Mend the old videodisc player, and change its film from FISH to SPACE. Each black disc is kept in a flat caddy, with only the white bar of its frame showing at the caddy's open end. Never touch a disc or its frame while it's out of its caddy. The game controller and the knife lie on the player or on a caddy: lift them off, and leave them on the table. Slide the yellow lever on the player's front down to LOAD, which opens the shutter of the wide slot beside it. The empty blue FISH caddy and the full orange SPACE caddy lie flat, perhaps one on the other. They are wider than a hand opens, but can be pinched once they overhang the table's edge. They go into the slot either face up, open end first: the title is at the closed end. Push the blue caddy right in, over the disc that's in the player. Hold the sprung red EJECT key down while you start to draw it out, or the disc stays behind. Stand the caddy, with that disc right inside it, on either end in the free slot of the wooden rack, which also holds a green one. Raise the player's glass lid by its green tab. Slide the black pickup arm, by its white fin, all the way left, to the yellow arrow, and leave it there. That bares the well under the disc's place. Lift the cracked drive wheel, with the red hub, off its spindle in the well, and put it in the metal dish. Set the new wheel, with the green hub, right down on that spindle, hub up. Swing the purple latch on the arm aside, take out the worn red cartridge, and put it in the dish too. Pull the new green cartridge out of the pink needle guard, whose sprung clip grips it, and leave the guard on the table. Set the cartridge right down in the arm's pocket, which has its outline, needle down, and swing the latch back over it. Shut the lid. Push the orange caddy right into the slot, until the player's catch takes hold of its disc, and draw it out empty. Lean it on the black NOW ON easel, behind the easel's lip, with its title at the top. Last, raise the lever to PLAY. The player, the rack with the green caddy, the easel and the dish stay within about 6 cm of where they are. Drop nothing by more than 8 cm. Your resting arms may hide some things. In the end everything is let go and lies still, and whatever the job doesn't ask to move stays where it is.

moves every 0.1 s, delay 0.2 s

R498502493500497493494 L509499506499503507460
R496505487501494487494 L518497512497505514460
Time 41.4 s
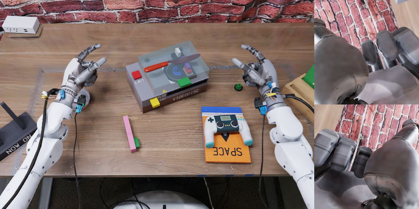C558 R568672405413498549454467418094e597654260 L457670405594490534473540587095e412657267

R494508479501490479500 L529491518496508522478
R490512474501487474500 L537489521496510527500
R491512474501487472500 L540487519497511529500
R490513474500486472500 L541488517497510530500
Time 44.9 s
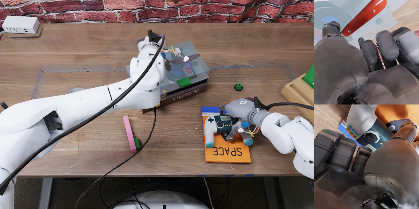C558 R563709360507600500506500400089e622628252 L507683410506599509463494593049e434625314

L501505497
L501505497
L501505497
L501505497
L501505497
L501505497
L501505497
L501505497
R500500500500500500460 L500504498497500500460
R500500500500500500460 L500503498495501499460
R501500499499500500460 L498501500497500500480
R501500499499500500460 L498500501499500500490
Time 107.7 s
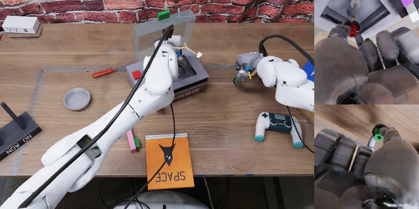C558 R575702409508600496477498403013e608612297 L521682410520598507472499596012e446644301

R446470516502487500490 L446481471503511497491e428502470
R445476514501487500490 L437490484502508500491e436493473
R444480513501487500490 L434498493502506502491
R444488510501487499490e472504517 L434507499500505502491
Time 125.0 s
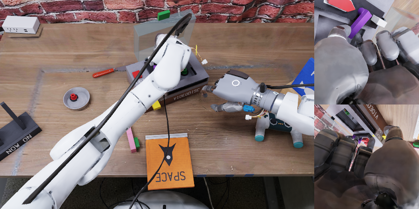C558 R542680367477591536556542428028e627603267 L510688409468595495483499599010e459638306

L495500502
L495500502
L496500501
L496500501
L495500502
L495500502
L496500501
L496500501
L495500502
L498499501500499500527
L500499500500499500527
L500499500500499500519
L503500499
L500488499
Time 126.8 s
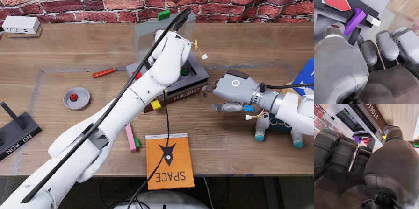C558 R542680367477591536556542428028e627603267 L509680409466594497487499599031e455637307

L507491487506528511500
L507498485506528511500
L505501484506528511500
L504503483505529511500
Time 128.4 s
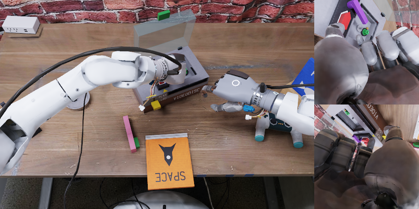C558 R542680367477591536556542428028e627603267 L506681393468568566590500543031e416627307

L502502498
L501502498
hold
hold
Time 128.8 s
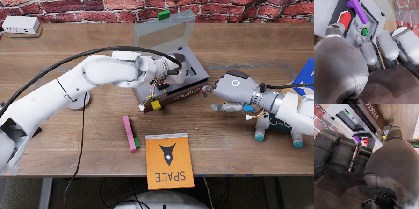C558 R542680367477591536556542428028e627603267 L507681393469568566590500543032e417627307

hold
L498509505
L495517510
L492522512
L492522512
L494518510
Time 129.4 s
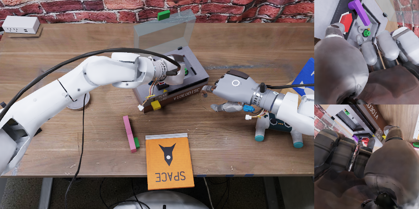C558 R542680367477591536556542428028e627603267 L506686396469568567591500542032e417627307

L495513508
L498506504
L499502502
L498502501
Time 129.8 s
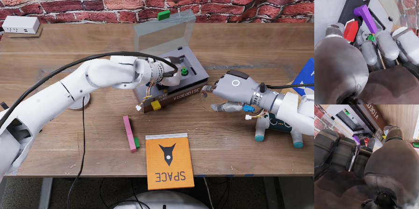C558 R542680367477591536556542428028e627603267 L505691399469568566591500542032e419628307

L497502501
L497502501
L498502501
L498502501
L498502501
L497502500
L497502500
L497502500
L497502500
L498502500
L498501500500499500467
L498500500500499500467
L500499500500500499491
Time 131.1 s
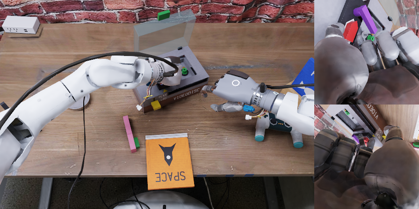C558 R542680367477591536556542428028e627603267 L504691399469568566590500543012e419628307

L500499500500500500491
L500499500500500500491
hold
L500493499
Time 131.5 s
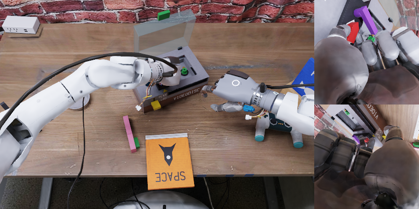C558 R542680367477591536556542428028e627603267 L504691399469568566590499543012e418628307

L500487499
L501475498
L502466495
L495460494500499498491
L485458493499498497491
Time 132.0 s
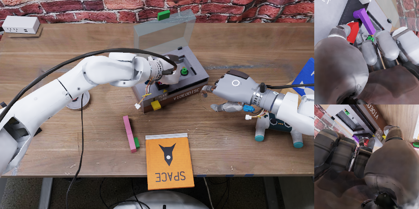C558 R542680367477591536556542428028e627603267 L503686397467569565590501544012e416626307

L461475497498494496491
L446491499496492495491
L437508499495490495491
L440511499495490495491
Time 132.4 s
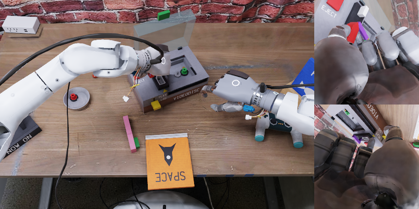C558 R542680367477591536556542428028e627603267 L488678395465573559586500551012e407622303

L442515498495490495491
L440517498495490495491
L440520497495489495491
L440521496496489496491
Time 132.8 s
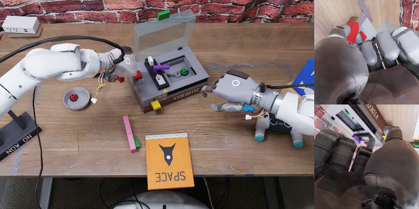C558 R542680367477591536556542428028e627603267 L463685395462580547578500562012e396620293

L443524495496490496491
L443527494496490496491
L453531494497491496491
L461535495498492497491
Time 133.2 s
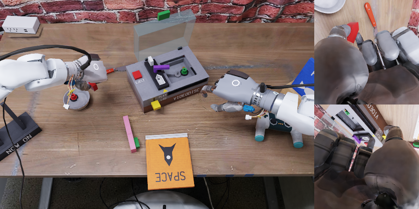C558 R542680367477591536556542428028e627603267 L438695393460584536568501573012e390620286

L481535496499496498491
L494533498
L505523500
L506515501
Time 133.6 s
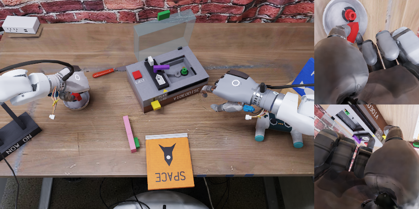C558 R542680367477591536556542428028e627603267 L427709391459585532563501578012e389622283

L504505503
L505500503
L505499501
L505499501
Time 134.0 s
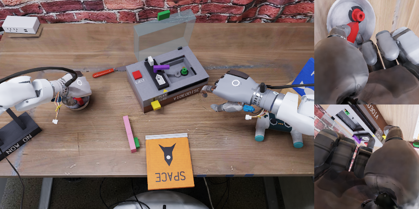C558 R542680367477591536556542428028e627603267 L427713391459586532563501578012e390624283

L505499501
L505499500
L503499500
L502500500
hold
